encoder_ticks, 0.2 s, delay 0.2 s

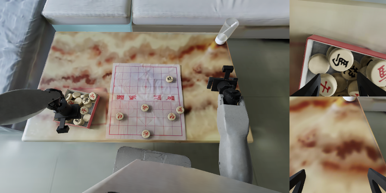R joints 6 -8 0 98 0 -39 -1, 599 -289 123, 80 -9 -59, 0 -99 15, 89. L joints 35 86 -85 -109 -53 -34 40, 278 456 80, -12 -3 -99, -23 97 0, 51. Torso joints -485. Base. Head 8 68. Camera 154 66 822, 37 5 -93, 15 -99 0
2115,1955,2045,3168,2051,1600,2039,89,2449,3022,1081,808,1441,1657,2498,51,-485,0,0,2048,2139,2825

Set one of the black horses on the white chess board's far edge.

2115,1955,2045,3168,2051,1600,2039,89,2441,3008,1072,826,1426,1663,2491,53,-485,0,0,2048,2139,2825
